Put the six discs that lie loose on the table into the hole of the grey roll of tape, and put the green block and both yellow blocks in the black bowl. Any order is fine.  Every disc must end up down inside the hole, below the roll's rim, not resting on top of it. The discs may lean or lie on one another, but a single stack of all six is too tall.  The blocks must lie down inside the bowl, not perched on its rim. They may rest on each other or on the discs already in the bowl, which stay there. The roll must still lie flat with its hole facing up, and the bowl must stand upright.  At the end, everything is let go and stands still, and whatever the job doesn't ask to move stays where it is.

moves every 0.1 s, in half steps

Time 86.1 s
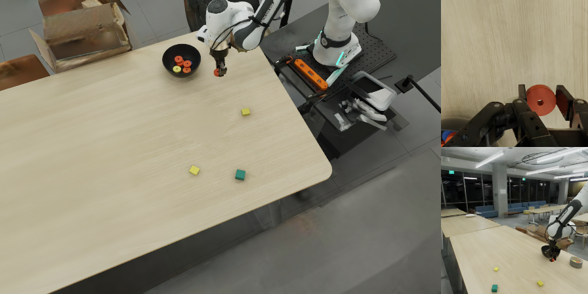C563 R499804501503600501527500404035e584661519

R511488674497496507490
R510488672499496506490
R510490670499496506490
R507490669499496504490
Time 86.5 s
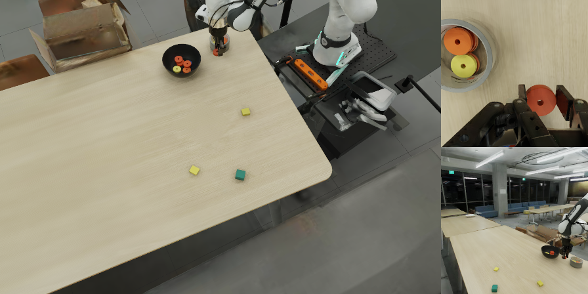C563 R498804528503600501528500404035e584660527

R506490654499496504490
R507492640499498504490
R504492600
R503494567
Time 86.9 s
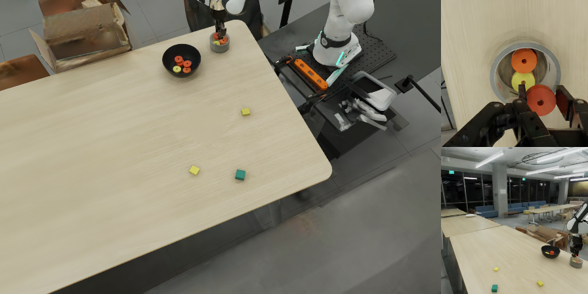C563 R498803548502600500529500404035e583660532

R501496533
R501498512
R503500503
hold
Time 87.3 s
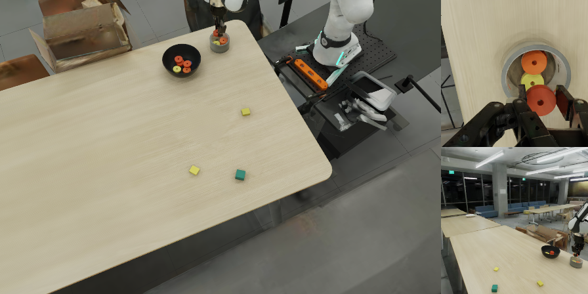C563 R498803552501600500529500404035e584660533

R505500503
R505500503
R505500503
R505500503
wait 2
R503500497
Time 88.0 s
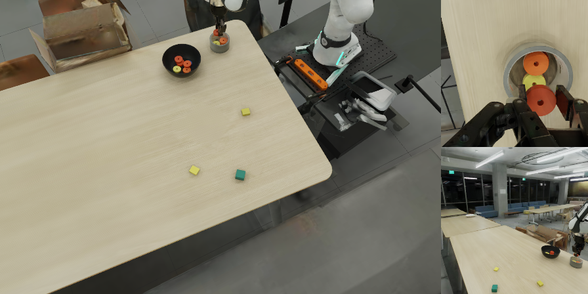C563 R498803553501600500529500404035e584660533

R503500495
hold
hold
hold
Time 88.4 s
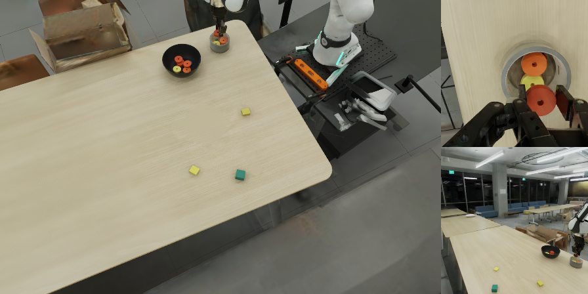C563 R499803552501600500530500404035e584660533

hold
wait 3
R500506500
R500516498
R500532498
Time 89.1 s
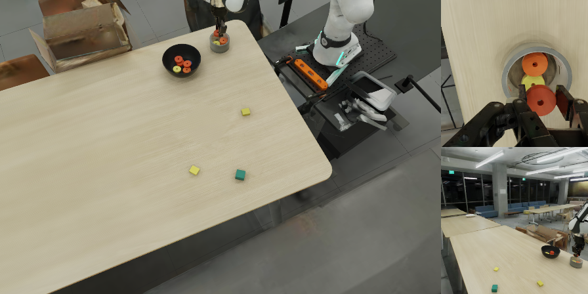C563 R499803552500600500529500404035e583660533

R500548498
R498554498
R496554499
R489544498
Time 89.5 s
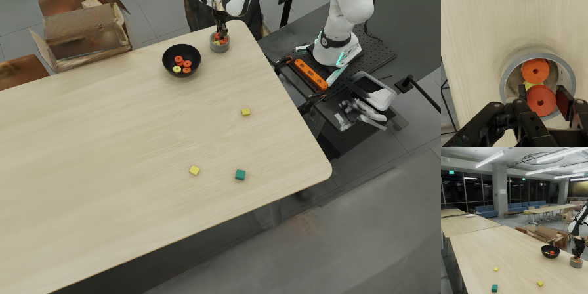C563 R500808552500600500528500404035e581661532

R487534499
R479524497
R472516496
R472514496
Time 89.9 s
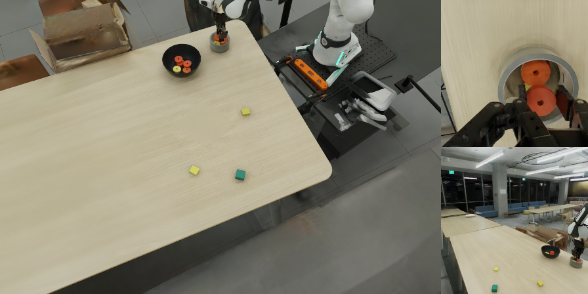C563 R499810552500600500529500404035e579662532

R477514497
R481516498
R483516498
R485516499500498498514
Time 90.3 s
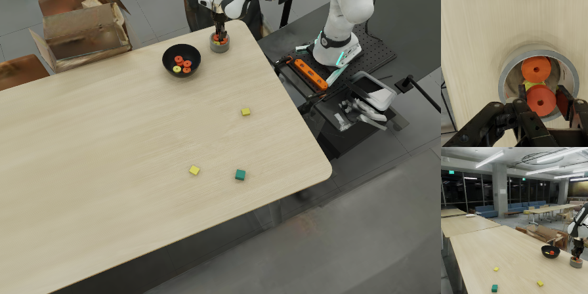C563 R498810552500600500529500404035e578663532

R485516499500498498505
R485514499500498498505
R490510502
R495506503
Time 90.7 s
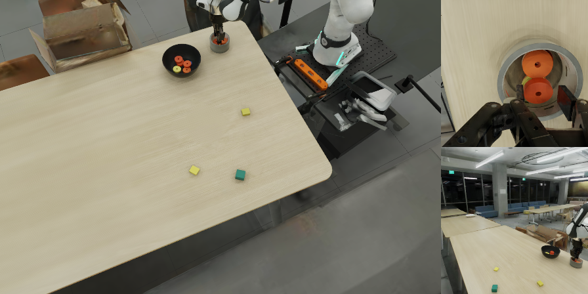C563 R496812551500600501530500404039e576664532

hold
hold
R504496499
R503496497
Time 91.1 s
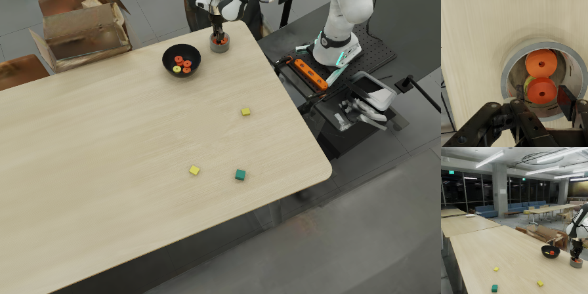C563 R496813552500600500530500405039e576665532

R505496497
R503496497
R503494497
R504494499
R502494500
R502494500
R502480500
R502466500
R508460488
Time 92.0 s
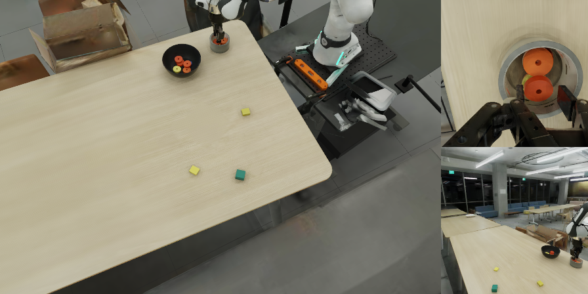C563 R496810551500600499530499405039e577664532

R511458477
R528470440502502500507
R542484406504502499507
R560494367504504499505
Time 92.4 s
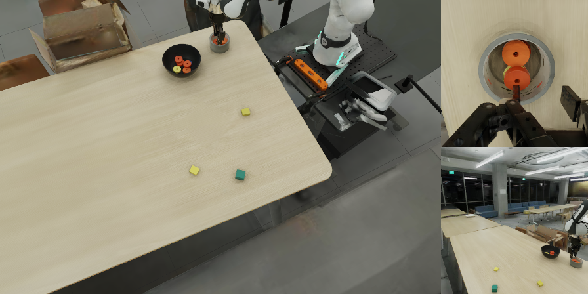C563 R497806545500600498530498405046e581661531

R569500343506504501500
R571500334507506503500
R569500335505506505500
R568504337505506505500
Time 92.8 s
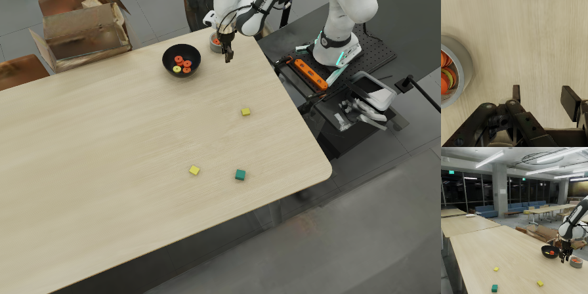C563 R507806515502600498529497404046e587658524

R567508341505506505500
R563516344505506505500
R561524343503506505500
R559530343503508505500
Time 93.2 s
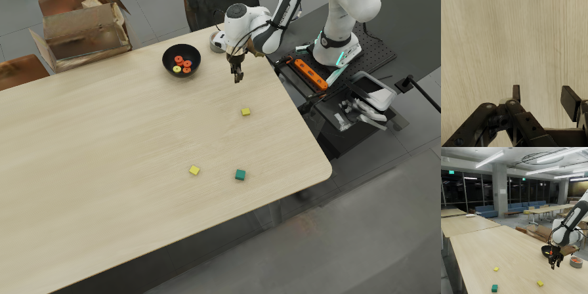C563 R515807492503600498528498404046e590658519

R557536342503508505500
R551538353505506505500
R541536364505506505500
R522530397505506505500
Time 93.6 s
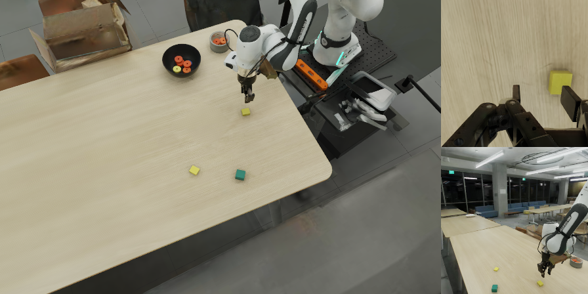C563 R526809469502600498526498403046e592659512

R508526426503506505500
R496522462503504505500
R490520484503504505500
R488518494503502505500
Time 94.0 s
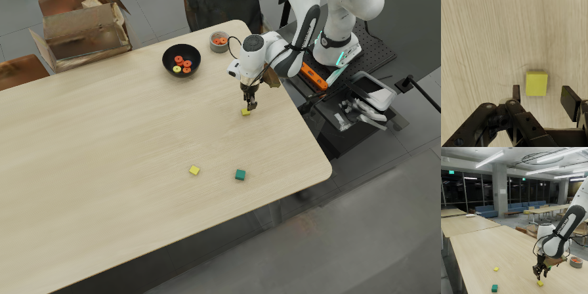C563 R528810460502600498525498403046e591660508

R489516496503502505500
R489516496503502505500
R489516496503502505500
R491516496
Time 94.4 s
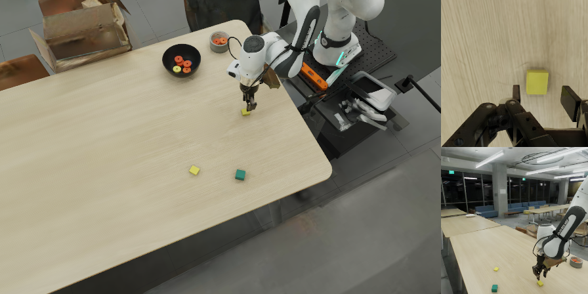C563 R528811460501600499525499403046e590661508

R495512497
R496508499
hold
hold
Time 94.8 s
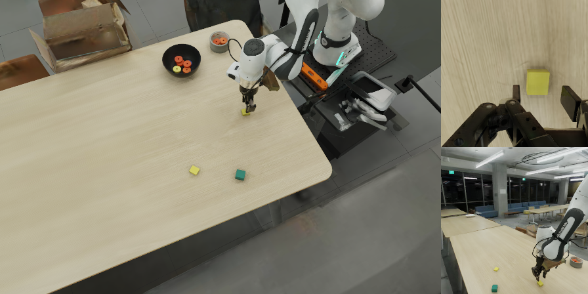C563 R527813459500600500524500403046e589662506

R500496500
R502496500
R502496502
R502496502
R502496502
R502496502
R502496502
R502496502
R504504499
R506510499
R506526499
R506542499
R504552499
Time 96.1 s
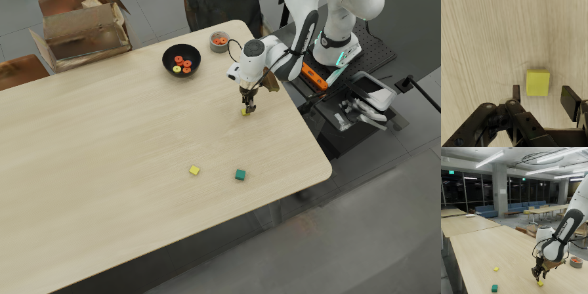C563 R527814459500600500524500403046e589662506

R504556499
R502548498
R501540496
R498528492
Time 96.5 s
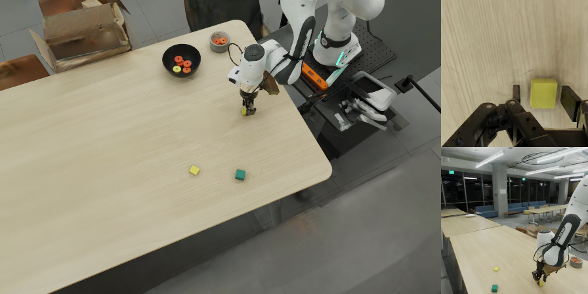C563 R528820460500600501524501403046e585665503

R498520490
R498514490
R498512490
R498512490
R498512490
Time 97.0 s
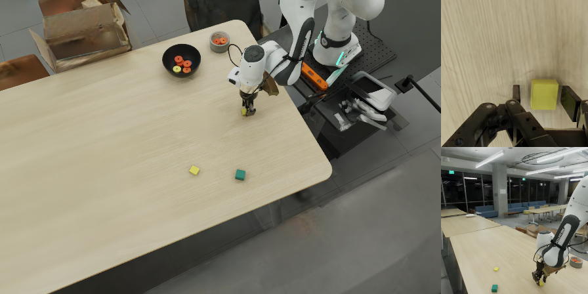C563 R527821460499600500524501403046e585666502

R498510492
R501508494
R501504496
hold
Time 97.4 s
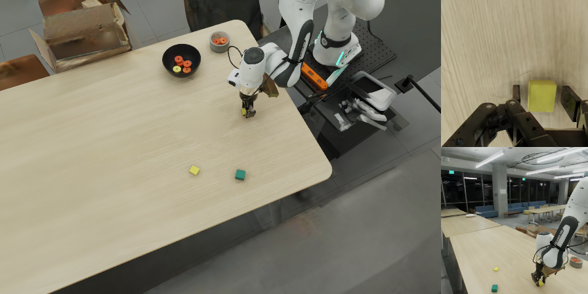C563 R527822459500600500525500403046e584667501

hold
hold
hold
hold
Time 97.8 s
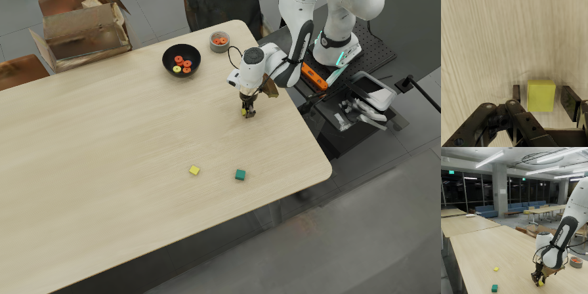C563 R527822459500600500524500403046e584667501

hold
hold
hold
hold
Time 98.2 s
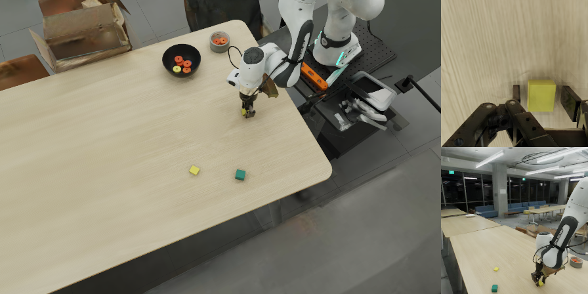C563 R527822459500600500523500403046e584667501

hold
R500498502500498500460
R500498502500498500460
R500498502500498500460
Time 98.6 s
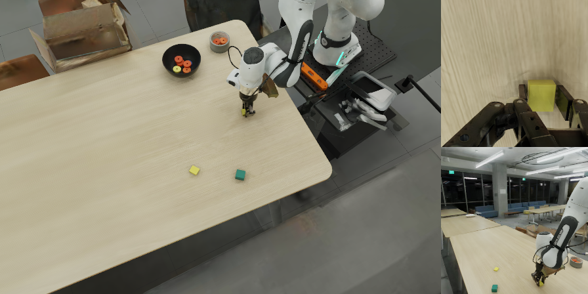C563 R527822459500600500523500403031e584667501

R500498502500498500467
R500498502500498500473
R500498502500498500473
R500498502500500500473
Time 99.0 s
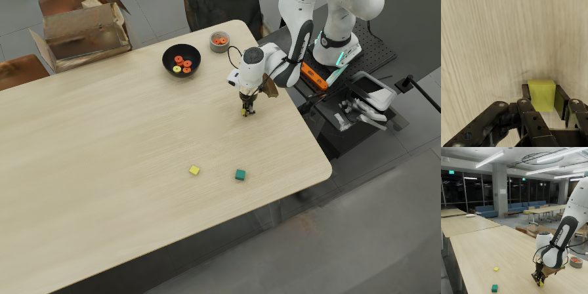C563 R527822459500600500524500403027e584667501

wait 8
R502486502
R502472502
R499438506
R497408513
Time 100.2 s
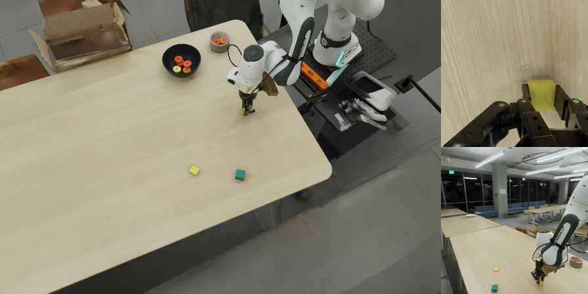C563 R526818458499600499524499403027e586665504

R477394536
R458392559
R429418594
R409444615
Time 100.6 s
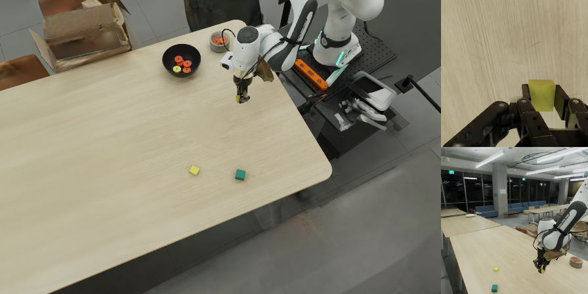C563 R519803466499600499524499403027e592659512

R393474627
R385492626
R377502620
R372510615
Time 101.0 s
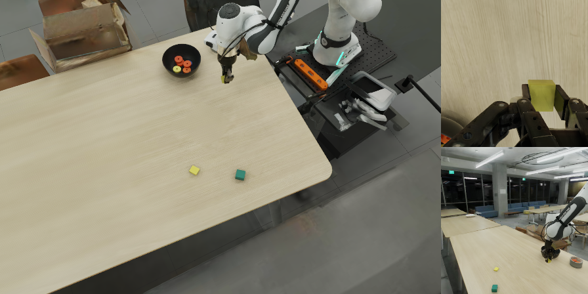C563 R503799486498600498523499403027e589659518

R367518612503498495490
R365522612503498495490
R362524613503498495490
R360524616503498495490
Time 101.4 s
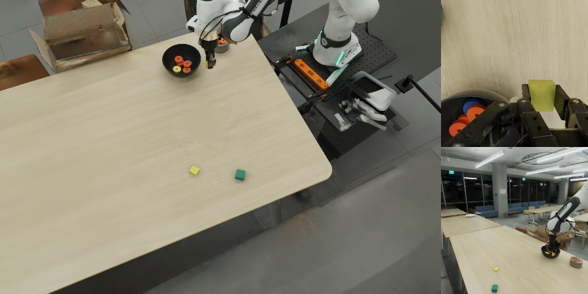C563 R486798504499600498523499403027e581663521

R370524605
R380524595
R406524566
R426524545
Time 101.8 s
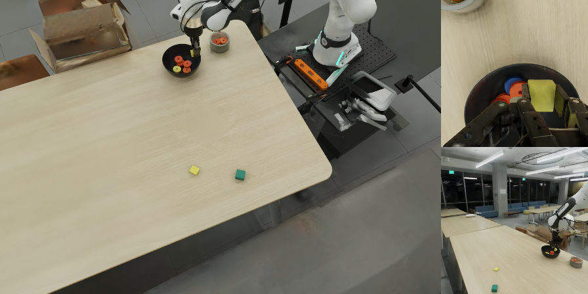C563 R472799519499600498523499403027e572668523

R451524521
R467520509
R478518503
R484516504
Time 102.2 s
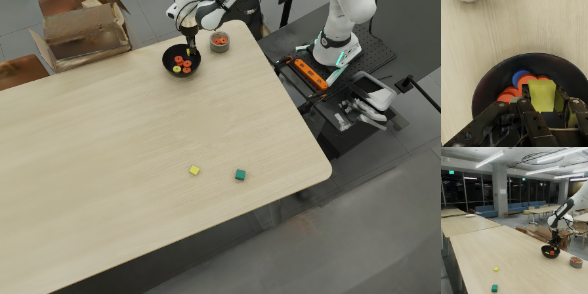C563 R468799520499600498524499403027e569670523

R486516503
R486516503
R487516505
R491512504
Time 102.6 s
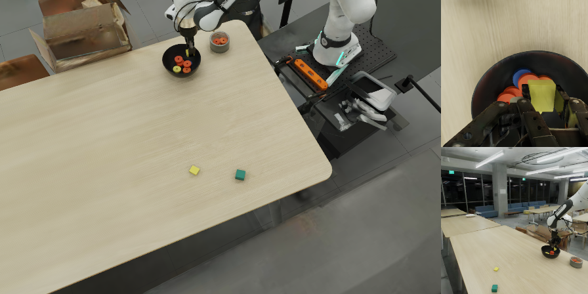C563 R467801520500600499524499403027e568672523

R495506503
hold
hold
R502496500
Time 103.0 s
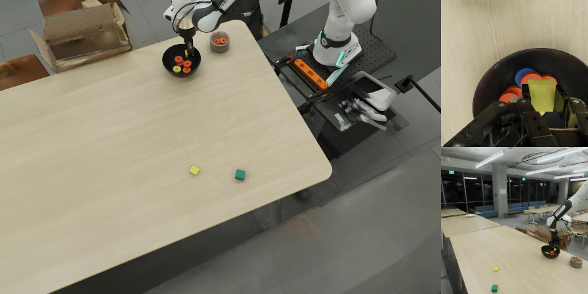C563 R466802521501600499524499403027e566673523

R504496499
R504498501
R504498501
R504498501
R504498499
R504498499
R504498499
R506506501
R510516500
R510538500
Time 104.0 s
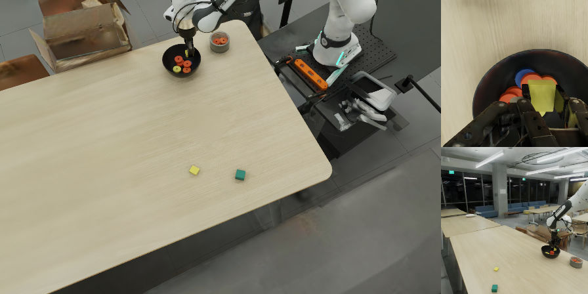C563 R467802521501600500524499403027e566673522

R506558501
R500566498
R495570497
R493562495
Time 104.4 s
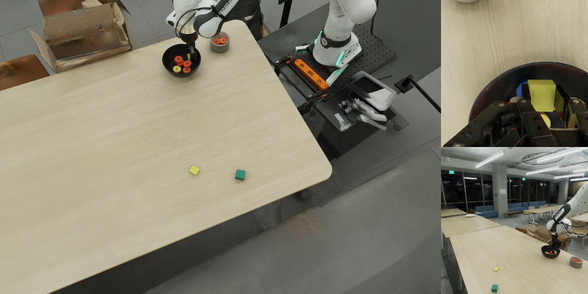C563 R468809522502600500524500403027e564675522

R490550494
R488534492
R488520492
R486512493
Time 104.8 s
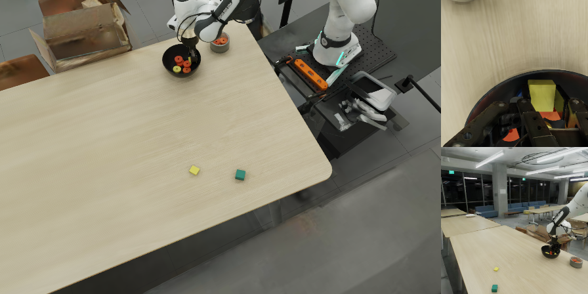C563 R469814522503600501524500403027e562678521

R486510493
R486510493
R486510493
R488510494499500504514
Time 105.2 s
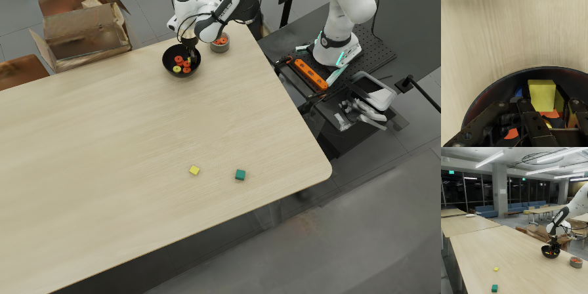C563 R468814521501600500524500403027e562678521

R491508498498500502510
R494506501500500502510
R497502503
hold
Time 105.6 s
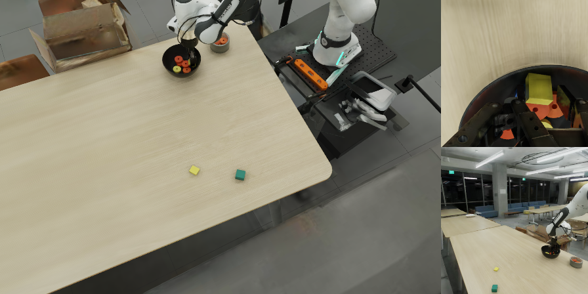C563 R467815521500600500524500403037e561678521

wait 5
R502484502
R502468502
R502438500
R506412501
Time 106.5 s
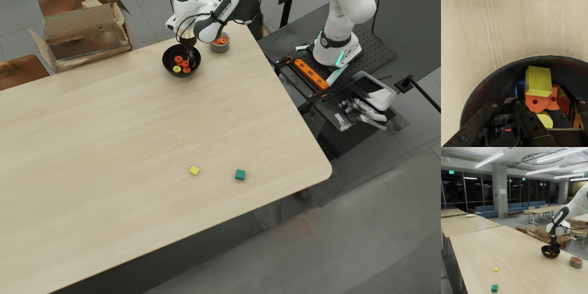C563 R465812520499600500524500403037e562678521

R513412483500496498500
R519422465502492498500
R526448422502484498513
R531472382502476498513
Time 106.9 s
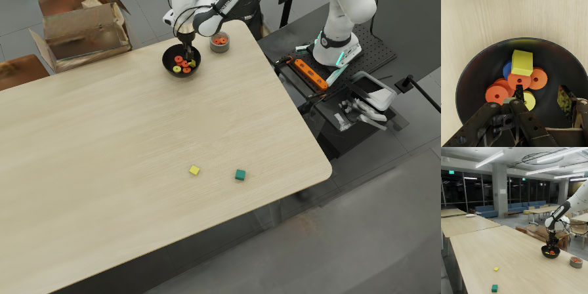C563 R464803516498600498527499404040e566674522

R533486347502470500511
R533492330502468500500
R529490327500468502500
R521490329501468504500
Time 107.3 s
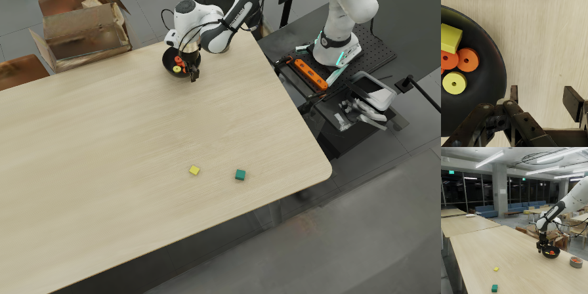C563 R469802489498600495543496410051e568673515

R514496335501470506500
R508502336503470505500
R505514333503470505500
R503524331503470505500
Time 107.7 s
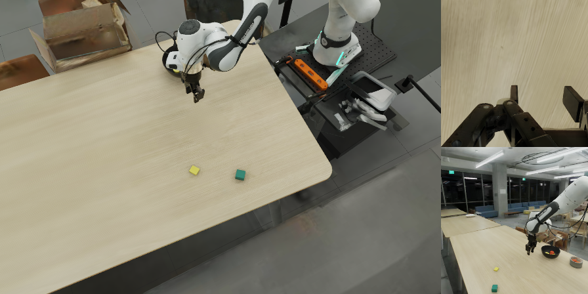C563 R472801459496600492560496420051e568677507

R502534327503470505500
R500540328503470505500
R498544326503470505500
R497546324503470505500
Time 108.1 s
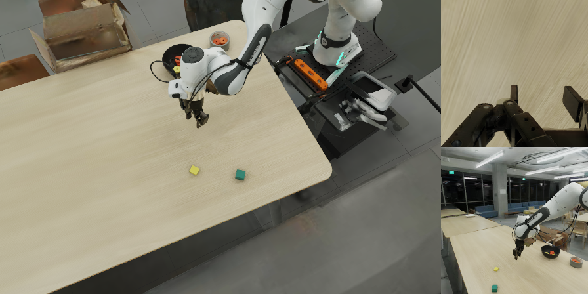C563 R474805431495599489573497432051e565686497

R497546324503468505500
R497544322503468505500
R493536333503468505500
R491528344503470505500
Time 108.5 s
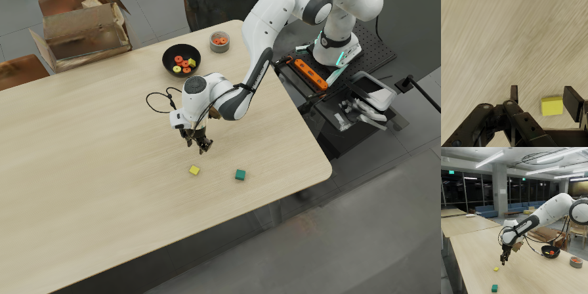C563 R477810405495599487583497444051e563700487

R488520382503476505500
R485514415503482505500
R483510453503490505500
R486506476505494505500
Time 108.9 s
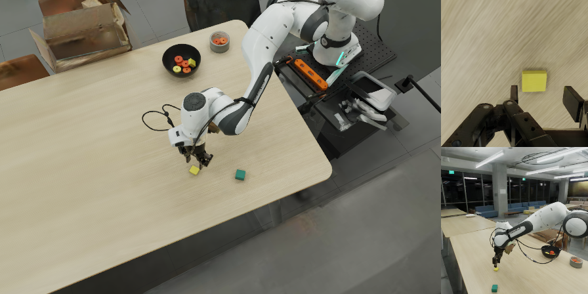C563 R476813393495599486587498451051e562711481

R490502490505496503500
R497500495507496503500
R501498496507496503500
R502500498507496503500
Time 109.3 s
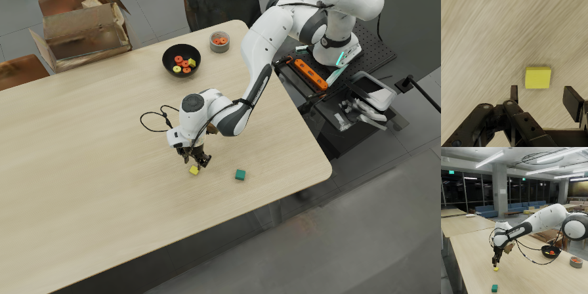C563 R475813392494599486587498452051e562714481

R503500497
hold
hold
hold
